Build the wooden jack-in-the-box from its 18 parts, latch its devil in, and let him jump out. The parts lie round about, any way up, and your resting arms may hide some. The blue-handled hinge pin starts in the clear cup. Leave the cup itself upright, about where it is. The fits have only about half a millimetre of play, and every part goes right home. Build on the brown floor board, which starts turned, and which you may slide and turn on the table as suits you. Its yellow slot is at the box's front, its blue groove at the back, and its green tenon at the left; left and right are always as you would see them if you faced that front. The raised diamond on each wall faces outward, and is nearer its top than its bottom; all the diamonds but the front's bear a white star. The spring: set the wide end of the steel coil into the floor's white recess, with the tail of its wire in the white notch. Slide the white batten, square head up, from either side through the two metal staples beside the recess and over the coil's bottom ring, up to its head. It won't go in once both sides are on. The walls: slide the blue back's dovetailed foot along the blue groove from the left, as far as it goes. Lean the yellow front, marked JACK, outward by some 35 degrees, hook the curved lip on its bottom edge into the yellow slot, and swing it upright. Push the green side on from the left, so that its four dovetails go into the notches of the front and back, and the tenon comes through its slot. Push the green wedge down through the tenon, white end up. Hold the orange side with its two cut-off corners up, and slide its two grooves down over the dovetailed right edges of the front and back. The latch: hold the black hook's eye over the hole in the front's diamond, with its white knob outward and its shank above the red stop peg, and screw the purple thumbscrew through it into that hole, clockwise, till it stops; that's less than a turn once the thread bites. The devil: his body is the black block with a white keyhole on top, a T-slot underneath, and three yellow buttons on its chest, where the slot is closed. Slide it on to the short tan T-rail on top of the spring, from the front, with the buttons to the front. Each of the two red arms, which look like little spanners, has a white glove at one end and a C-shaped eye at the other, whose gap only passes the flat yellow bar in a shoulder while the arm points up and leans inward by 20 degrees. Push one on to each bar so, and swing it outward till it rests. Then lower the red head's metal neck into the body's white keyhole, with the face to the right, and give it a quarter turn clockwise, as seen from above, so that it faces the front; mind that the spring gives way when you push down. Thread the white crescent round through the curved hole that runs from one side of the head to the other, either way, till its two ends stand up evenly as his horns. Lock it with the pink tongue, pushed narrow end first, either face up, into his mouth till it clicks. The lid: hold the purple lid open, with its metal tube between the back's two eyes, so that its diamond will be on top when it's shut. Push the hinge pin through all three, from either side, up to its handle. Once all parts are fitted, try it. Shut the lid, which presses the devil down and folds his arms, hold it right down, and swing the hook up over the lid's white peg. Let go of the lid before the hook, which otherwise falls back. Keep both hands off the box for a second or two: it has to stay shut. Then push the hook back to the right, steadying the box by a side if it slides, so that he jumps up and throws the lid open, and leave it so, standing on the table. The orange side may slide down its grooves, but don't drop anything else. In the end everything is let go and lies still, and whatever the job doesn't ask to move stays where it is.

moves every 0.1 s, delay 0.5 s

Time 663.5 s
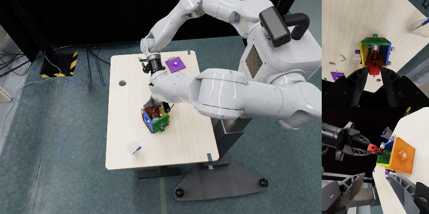C560 R500724403524535409459588523060e538645470 L490721378486596523415501447026e533603316

L500499501500500500514
L500499500500500500514
L500500500500500500512
hold
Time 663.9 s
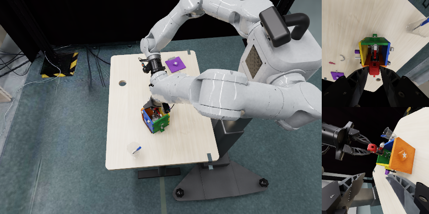C560 R500724403524535409459588523060e538645470 L490721378486596524415500447026e533603316

hold
hold
hold
hold
hold
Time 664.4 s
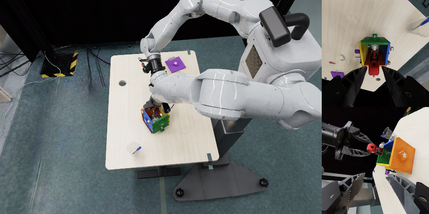C560 R500724403524535409459588523060e538644471 L490721378485596524416500446038e533603316

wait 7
R500490500 L500496499
R500483500 L501494499
R499485501 L500494498
R500483502500500500464 L502489498
R501479502500500499464 L502483496
R500485501500500500477 L501485497
R500495501500500501495 L501491498
L502495499
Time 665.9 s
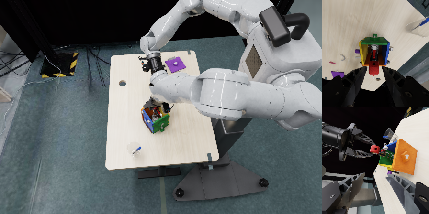C560 R500720402524534409458588522060e539642472 L490720377485596524415500447038e534602315

L501495499
L500496499
L500498500
hold
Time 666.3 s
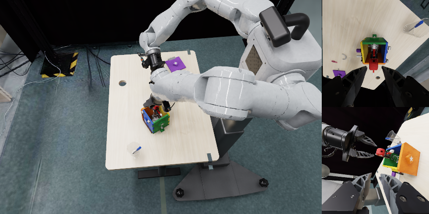C560 R500713402524534409459588522025e540639474 L491715376485596524415500447038e535599314

hold
hold
R500502500e500500500
R501505499502500500500e500499500
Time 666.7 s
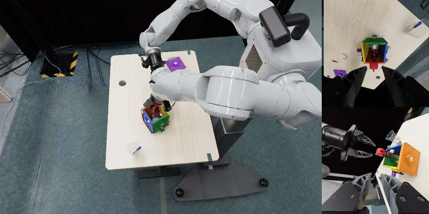C560 R500713403524534409458588522025e540638475 L491714376485596524415500447038e536598313

R502510498505501500500e500498500
R503514496507501501500e499496500
R504517496508501501500e499496500
R505520496509501501500e499496499
R506523497511501502500e499495499
R508526498512501502500e499494499
R509526499513502502500e499493499
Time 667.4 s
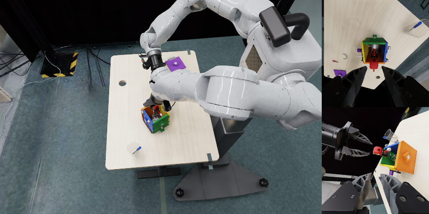C560 R501717402523539411458586527025e540638475 L491714376486596524415500447038e536598313

R511528502515502503500e499492500
R513527505515501503500e499492500
R514526508516501502500e499492499
R515526512517501503500e499492499
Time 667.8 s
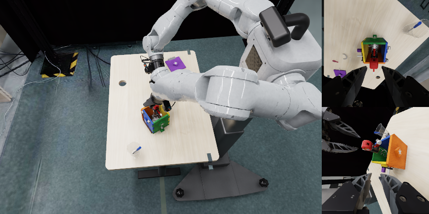C560 R502727402519553417456580541025e540636475 L491714376486596524416500447038e536598313

R516523514517501503500e500492500
R517521517517501503500e500492500
R518518519517501502500e500492500
R519515522517500502500e500492500
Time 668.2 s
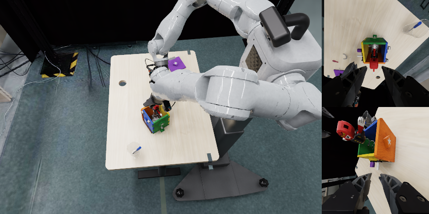C560 R506739404514571431455566560025e540633475 L491714376486596524415500447038e536598313

R519512523516500502500e500491499
R519509524516500502500e500491500
R518506524515500503500e501492500
R517502522514499502500e501493500
